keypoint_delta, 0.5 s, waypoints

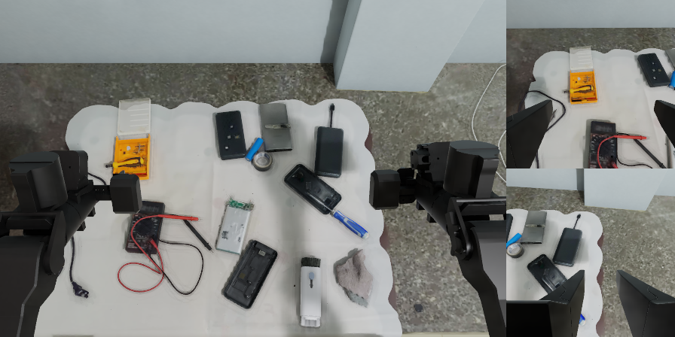R 279 635 315, -2 67 74, 100 -2 5, 27. L -277 631 305, -1 63 77, 100 1 0, 86. Camera 924, 0 89 45, 100 0 0

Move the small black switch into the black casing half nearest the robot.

R505498487506491508497492506 L500500500505500500496500500
